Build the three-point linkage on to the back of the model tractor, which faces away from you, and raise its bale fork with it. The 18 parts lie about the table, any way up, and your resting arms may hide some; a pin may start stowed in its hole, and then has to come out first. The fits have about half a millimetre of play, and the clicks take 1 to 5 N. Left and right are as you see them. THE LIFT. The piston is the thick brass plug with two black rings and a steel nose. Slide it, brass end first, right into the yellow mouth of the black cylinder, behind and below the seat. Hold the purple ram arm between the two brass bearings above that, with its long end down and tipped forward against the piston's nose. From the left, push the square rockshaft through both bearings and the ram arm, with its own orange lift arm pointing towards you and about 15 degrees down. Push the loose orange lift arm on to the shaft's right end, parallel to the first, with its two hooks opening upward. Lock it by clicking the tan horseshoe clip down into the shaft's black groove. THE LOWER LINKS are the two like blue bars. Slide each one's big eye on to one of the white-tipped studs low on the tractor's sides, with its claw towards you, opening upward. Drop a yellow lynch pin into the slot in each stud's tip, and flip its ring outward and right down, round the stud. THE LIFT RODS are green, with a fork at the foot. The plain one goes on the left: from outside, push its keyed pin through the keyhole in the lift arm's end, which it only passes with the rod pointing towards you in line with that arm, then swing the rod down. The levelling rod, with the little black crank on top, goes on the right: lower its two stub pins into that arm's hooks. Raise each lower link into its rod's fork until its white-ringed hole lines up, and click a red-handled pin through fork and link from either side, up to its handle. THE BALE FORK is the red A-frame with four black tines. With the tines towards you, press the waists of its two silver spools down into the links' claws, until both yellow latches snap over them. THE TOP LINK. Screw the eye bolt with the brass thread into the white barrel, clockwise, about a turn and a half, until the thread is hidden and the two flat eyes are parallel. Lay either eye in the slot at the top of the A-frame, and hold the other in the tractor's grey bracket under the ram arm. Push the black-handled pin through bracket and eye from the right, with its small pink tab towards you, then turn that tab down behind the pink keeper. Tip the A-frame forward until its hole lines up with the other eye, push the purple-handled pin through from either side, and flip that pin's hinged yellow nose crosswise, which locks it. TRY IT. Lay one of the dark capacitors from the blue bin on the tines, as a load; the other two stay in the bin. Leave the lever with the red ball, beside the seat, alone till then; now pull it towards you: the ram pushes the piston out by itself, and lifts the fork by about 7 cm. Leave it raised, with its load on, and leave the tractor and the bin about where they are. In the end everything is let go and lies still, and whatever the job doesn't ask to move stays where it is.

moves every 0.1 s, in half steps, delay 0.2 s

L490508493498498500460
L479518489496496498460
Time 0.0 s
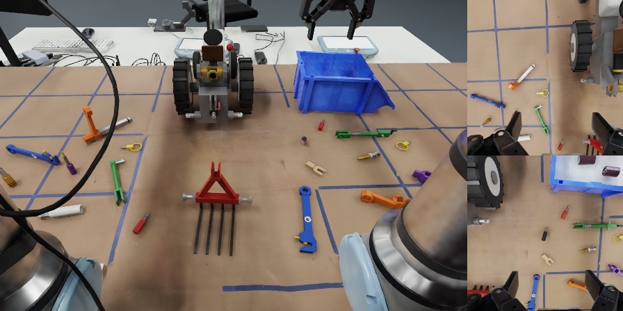C544 R553564403502600499600499505088 L435545413496600507600504504088

L453540474492492496460
L430556460488488493490
L401580445482482491460
L379600432479478489470
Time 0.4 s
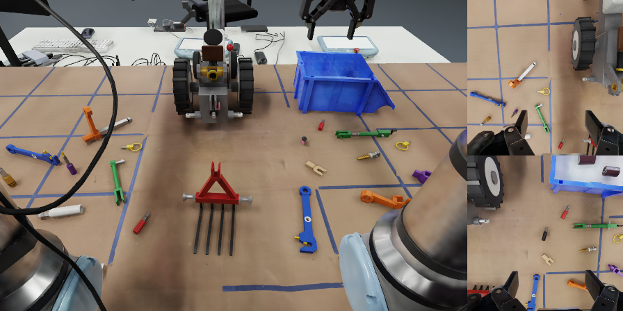C544 R553564403502600499600499505088 L432547412496600506600504505066

L364614423475476489481
L354622416473474487481
L350626412471474488491
L348626410471474488500
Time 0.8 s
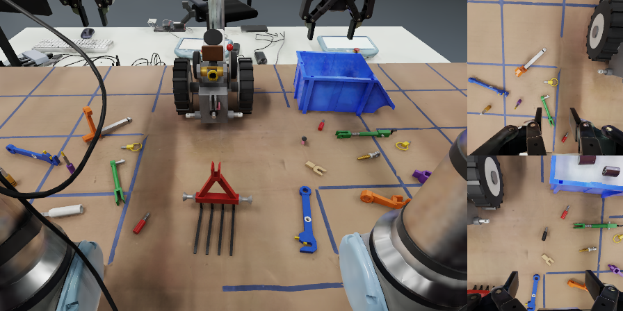C544 R553564403502600499600499505088 L419558404500600497599500513033

L346628410471474488500
L346628410470474490500
L346628410470474490500
L344630410468474492500
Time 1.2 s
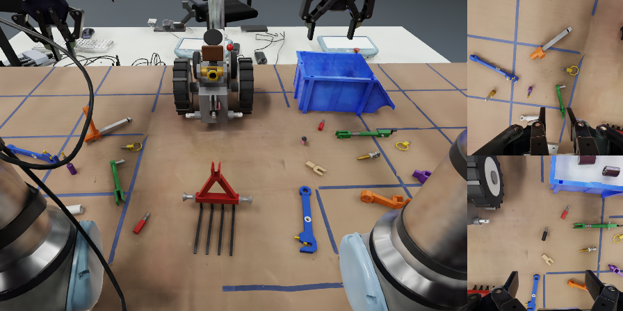C544 R553564403502600499600499505088 L400574394506599485597498524028

L344630410468474492500
L344630410466474492500
L346630410466474494500
L346630410466474494500
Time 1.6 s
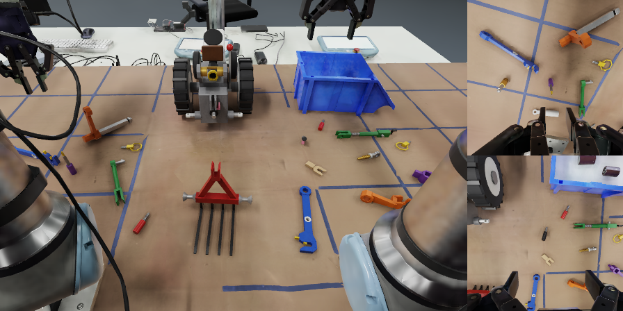C544 R553564403502600499600499505088 L381589383512596473594499535028

L356622414468476496500
L368612421472478497500
L393590436476482497500
L416570450482486497500
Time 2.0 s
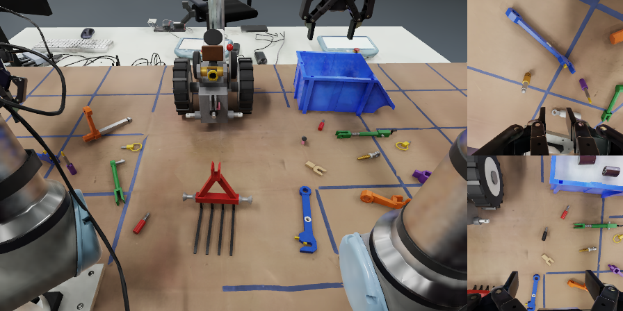C544 R553564403502600499600499505088 L363605373517591461589502545028

L446546467488492499500
L467528480492496500500
L481514489
L490508495
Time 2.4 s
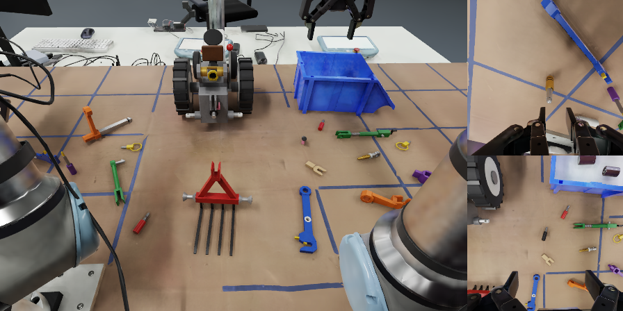C544 R553564403502600499600499505088 L352614366521587455587505550028

L494504498
L496502500
hold
hold
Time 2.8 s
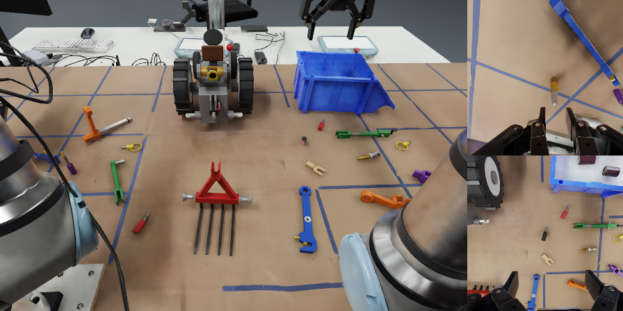C544 R553564403502600499600499505088 L351615365521586454586506550028

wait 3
L504506496502500498500
L506514492
L513532483504500494500
L517548475504500492500
L520556471506502492500
L520560467504502492500
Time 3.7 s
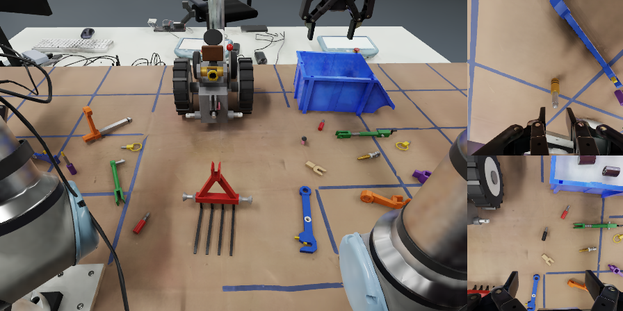C544 R553564403502600499600499505088 L351617365522586455586505550028

L520558469504502494500
L518554471
L515544477
L513536481
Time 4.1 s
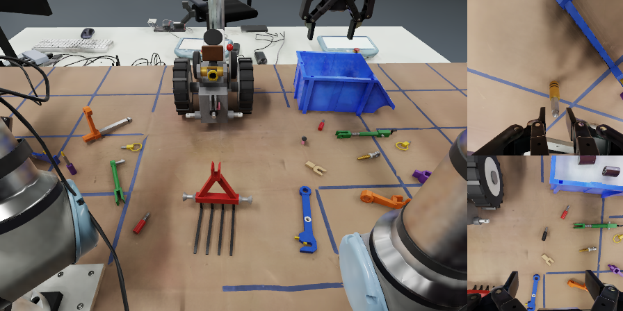C544 R553564403502600499600499505088 L353624361524587456587501549028

L511524487
L506516492
L504508496500498498472
L504504498500498498472
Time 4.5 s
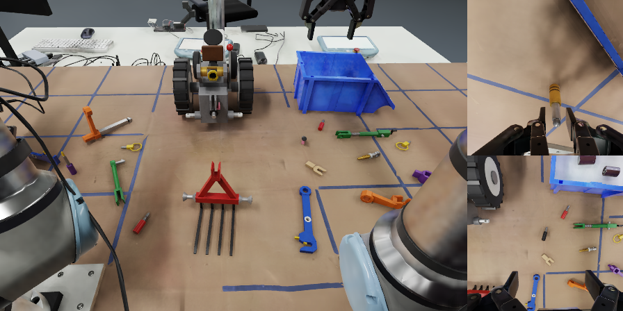C544 R553564403502600499600499505088 L354628359524587457587500549028

L502502498500500498472
hold
L502500498498500500486
L502500498498500500488
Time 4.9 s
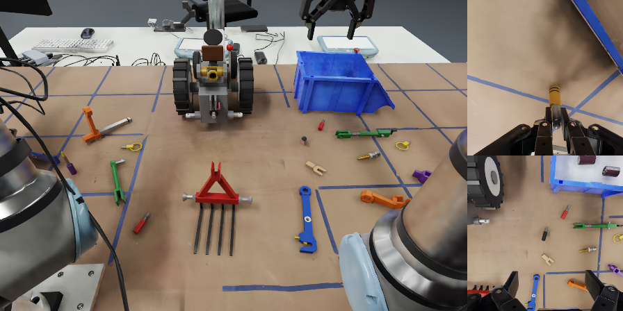C544 R553564403502600499600499505088 L355629359525587457587500550013

L502500498498500500488
L502500500500500500489
hold
hold
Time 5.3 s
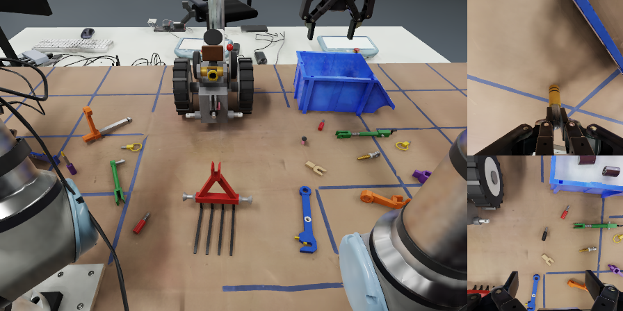C544 R553564403502600499600499505088 L355629358525587457587500550012

L500492500
L500484500
L506462502
L508442504504500500490
L533426518512498499490
L557414527520496497490
L600416545536494492490
